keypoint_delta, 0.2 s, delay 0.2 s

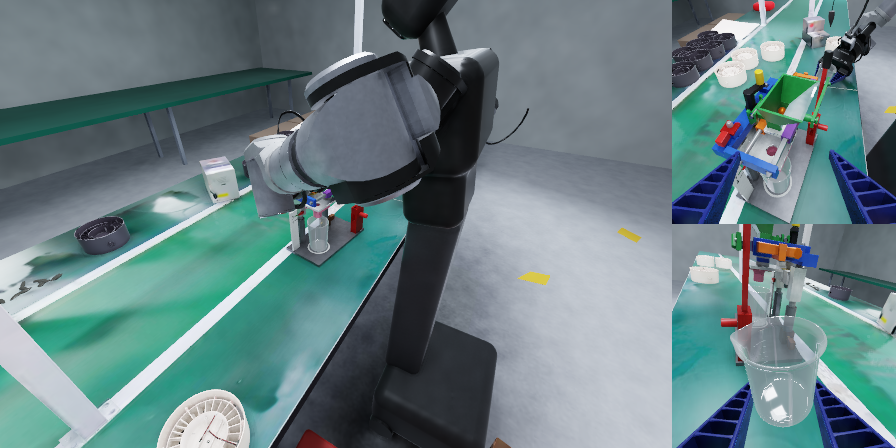R 171 531 1054, -81 12 -57, -59 -17 79, 51. L -52 343 716, 23 38 90, 97 1 -25, 83. Camera 644, 0 56 83, 100 0 0

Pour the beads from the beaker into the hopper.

R527542469469499542520520480 L500500500505500499496500501
